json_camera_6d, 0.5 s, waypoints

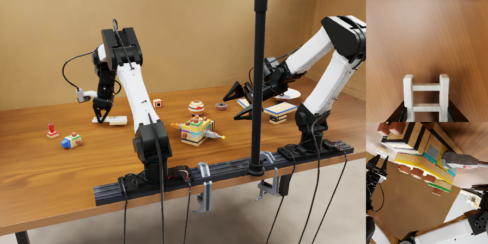R 167 -50 1110, -90 44 5, 29 67 -68, 95. L -314 -12 1245, -22 92 33, -5 -34 94, 31. Camera 517, -1 -92 -40
{"right": {"position": [0.167, -0.050, 1.110], "rotation": [0.335, 0.598, 0.728, 0.288, 0.671, -0.684], "gripper": 0.095}, "left": {"position": [-0.314, -0.012, 1.245], "rotation": [-0.973, -0.195, -0.120, -0.047, -0.345, 0.937], "gripper": 0.031}}

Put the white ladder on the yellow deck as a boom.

{"right": {"position": [0.167, -0.050, 1.110], "rotation": [0.335, 0.599, 0.728, 0.289, 0.670, -0.684], "gripper": 0.096}, "left": {"position": [-0.277, -0.069, 1.244], "rotation": [-0.926, -0.318, 0.202, 0.314, -0.356, 0.880], "gripper": 0.000}}
